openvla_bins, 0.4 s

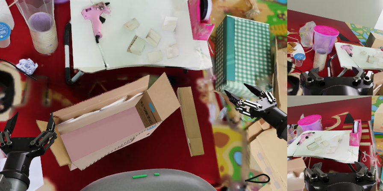R 279 -22 848, -53 -56 63, 84 -25 48, 85. L -270 46 697, -2 -71 70, 100 -2 0, 85. Camera 1079, 22 -34 -91

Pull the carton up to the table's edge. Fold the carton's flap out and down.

99 134 133 101 120 110 207 136 159 132 116 137 96 208
